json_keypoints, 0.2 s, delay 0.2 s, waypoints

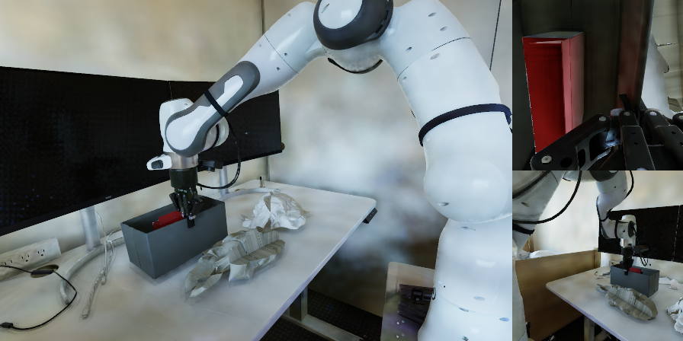R 652 -61 129, 0 -2 -100, -98 18 0, 7. Camera 133 511 458, 44 -86 -24, -89 -45 -4
{"arm": {"points": [651.9, -58.4, 249.0, 665.2, -63.3, 129.1, 638.6, -58.4, 129.0]}}

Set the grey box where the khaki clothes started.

{"arm": {"points": [651.5, -52.1, 356.2, 661.0, -54.0, 236.2, 641.3, -50.4, 236.3]}}
